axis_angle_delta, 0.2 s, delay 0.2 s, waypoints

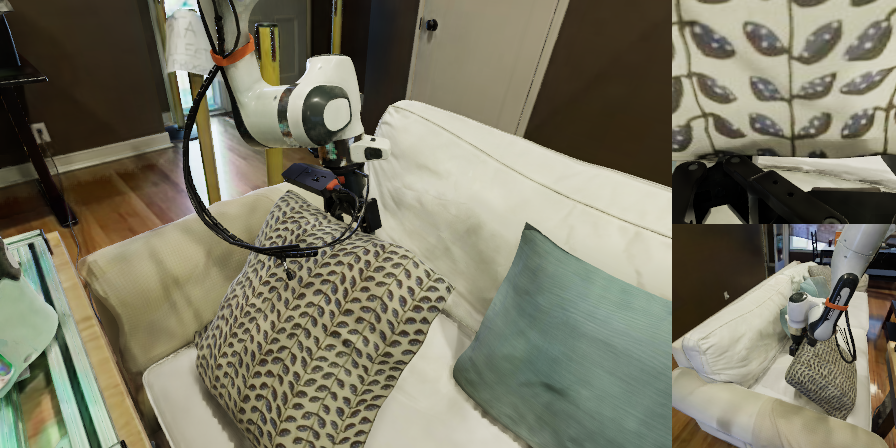R 555 -61 394, 5 -23 -97, 8 97 -23, 89. Camera 115 -486 848, 56 61 -56, 76 -65 5

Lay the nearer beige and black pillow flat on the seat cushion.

position: -1.1 0.3 -0.5; rotation: 0.42 0.70 -0.58 0.9
